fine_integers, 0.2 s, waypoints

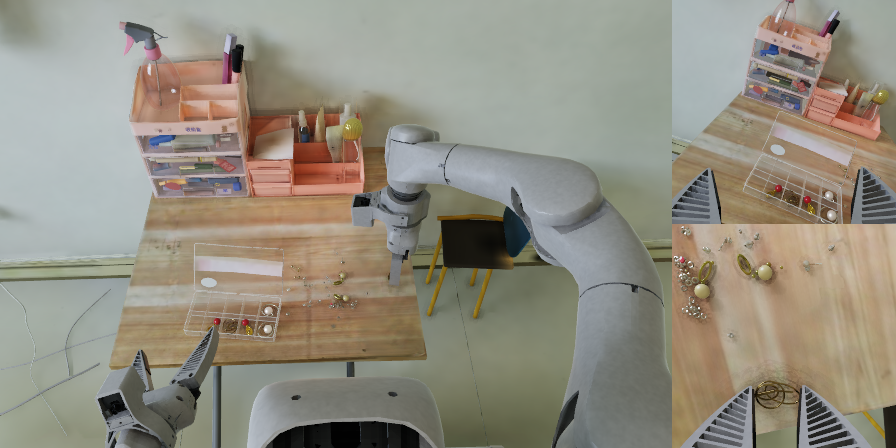R 582 -128 32, 0 0 -100, 98 -21 0, 37. L 345 257 172, 93 0 -35, 11 -94 31, 119. Camera -123 5 995, 66 -1 -75, -3 -100 -1
58157,-12780,3194,-24352,-19769,3,3745,34500,25663,17163,24046,4048,16582,11879

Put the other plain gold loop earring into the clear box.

57443,-8567,6211,-24544,-19379,-679,3224,34500,25663,17163,24046,4048,16582,11875
